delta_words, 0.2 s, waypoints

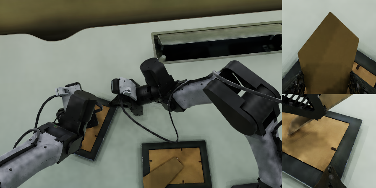R -90 831 360, -90 44 -8, -9 0 100, 0. L -182 799 329, -11 75 65, 97 -7 24, 51. Camera 855, 0 90 43, 100 0 0

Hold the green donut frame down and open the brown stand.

R right 3 down 7 tipnear 1 cw 1 tipright 2 L right 1 up 14 near 7 tipaway 4 tipleft 1 close 7
